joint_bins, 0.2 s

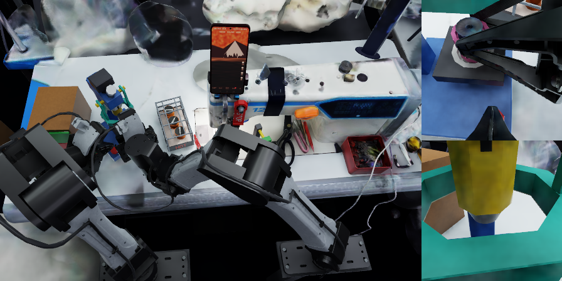R joints 61 134 72 48 30 7, 359 260 78, 85 49 -20, 51 -86 0, 30. L joints 42 105 53 -37 55 88, 309 304 57, 56 -60 -58, -73 -68 0, 0. Camera -105 65 826, 47 -4 -88, -8 -100 0

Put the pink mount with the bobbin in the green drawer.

128 128 128 128 129 128 66 128 128 128 128 128 128 0
